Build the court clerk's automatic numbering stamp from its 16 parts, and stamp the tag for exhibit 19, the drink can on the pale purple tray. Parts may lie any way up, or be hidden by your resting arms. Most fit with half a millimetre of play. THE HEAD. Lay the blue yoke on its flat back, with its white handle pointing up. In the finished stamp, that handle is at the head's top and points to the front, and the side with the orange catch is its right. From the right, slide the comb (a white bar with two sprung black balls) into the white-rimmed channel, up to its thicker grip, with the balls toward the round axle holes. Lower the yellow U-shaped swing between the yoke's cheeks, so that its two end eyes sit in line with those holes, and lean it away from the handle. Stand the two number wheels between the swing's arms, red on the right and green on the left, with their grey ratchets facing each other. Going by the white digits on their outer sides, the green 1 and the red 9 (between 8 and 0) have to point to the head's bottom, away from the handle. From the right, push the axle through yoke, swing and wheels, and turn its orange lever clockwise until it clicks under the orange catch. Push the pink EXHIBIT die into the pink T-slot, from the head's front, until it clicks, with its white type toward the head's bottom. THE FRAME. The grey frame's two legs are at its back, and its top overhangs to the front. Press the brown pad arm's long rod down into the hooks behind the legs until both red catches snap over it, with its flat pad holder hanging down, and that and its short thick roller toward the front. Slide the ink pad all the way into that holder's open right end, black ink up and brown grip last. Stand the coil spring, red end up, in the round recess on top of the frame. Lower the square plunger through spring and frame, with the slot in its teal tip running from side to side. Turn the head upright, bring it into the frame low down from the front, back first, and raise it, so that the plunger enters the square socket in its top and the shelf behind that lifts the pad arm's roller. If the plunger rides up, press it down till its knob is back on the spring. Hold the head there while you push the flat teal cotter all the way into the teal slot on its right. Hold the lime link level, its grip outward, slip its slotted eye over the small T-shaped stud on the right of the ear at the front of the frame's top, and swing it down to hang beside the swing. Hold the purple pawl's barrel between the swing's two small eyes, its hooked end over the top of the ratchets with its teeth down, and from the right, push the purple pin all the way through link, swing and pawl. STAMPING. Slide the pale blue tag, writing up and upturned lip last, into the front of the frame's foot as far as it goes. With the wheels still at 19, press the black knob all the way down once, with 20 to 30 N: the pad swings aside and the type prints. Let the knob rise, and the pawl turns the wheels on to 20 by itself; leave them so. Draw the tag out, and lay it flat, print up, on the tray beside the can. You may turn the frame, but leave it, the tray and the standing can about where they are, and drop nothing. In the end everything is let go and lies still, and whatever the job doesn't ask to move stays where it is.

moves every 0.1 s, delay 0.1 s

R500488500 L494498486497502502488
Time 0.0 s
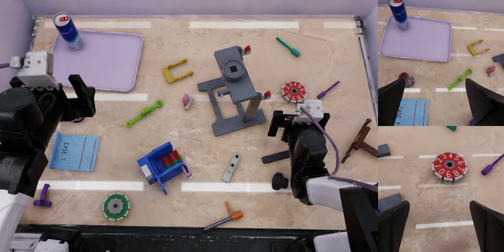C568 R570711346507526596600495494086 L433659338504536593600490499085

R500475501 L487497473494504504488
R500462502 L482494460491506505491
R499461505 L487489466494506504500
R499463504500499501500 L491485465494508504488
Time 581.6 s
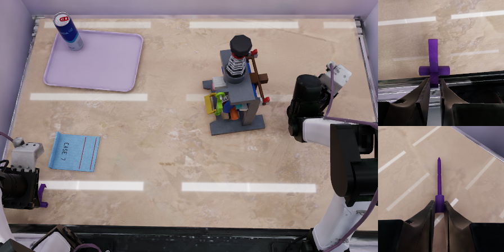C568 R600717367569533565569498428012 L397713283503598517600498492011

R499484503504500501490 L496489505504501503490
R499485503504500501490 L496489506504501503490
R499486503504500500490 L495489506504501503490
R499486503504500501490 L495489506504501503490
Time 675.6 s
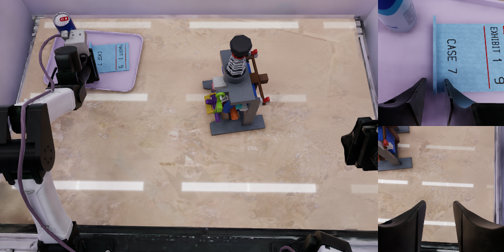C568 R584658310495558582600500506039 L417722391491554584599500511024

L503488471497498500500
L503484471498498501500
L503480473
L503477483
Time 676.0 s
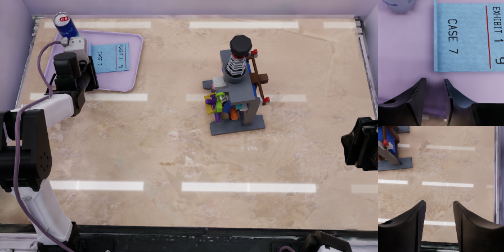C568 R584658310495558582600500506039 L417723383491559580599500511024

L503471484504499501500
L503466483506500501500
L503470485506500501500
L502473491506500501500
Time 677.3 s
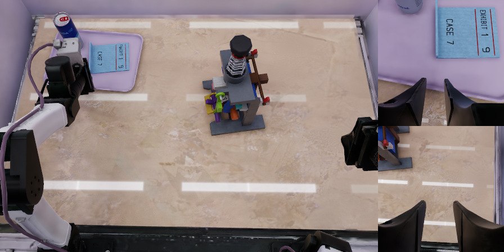C568 R584658310495558582600500506039 L418713377491554583599500511024

hold
hold
hold
hold
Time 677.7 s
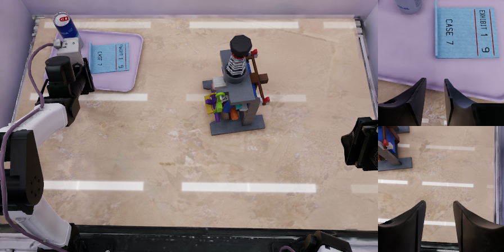C568 R584658310495558582600500506039 L418713377491554583599500511024

hold
hold
hold
hold
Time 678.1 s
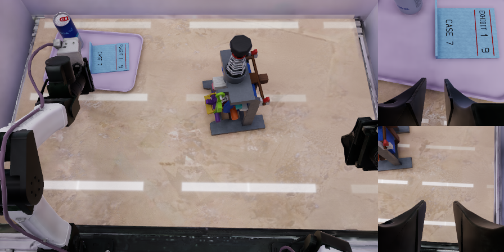C568 R584658310495558582600500506039 L418712377491554584599500511024

L500502500
L500502499
L500502499
L500502499
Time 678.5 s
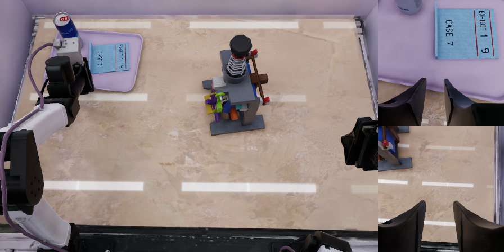C568 R584658310495558582600500506039 L418712377491554584599500511024

L500502500
done
